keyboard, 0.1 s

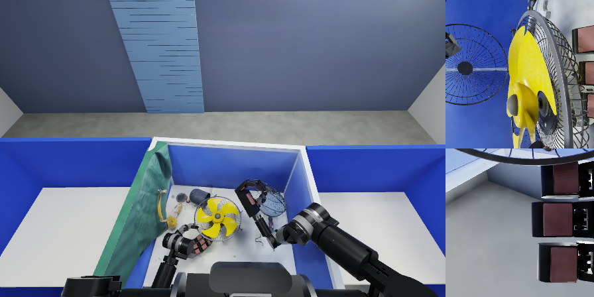R 213 1021 649, 30 12 95, -33 -92 23, 10, tips -19 93 161, -34 106 136, -40 120 107, -37 139 83. L -141 1307 498, -2 38 93, -76 -61 23, 59, tips -26 -97 157, -15 -162 173, -21 -184 148, -29 -195 116. Camera 1421, 0 75 66, 100 1 0

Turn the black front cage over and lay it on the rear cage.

R> x1 L> x1
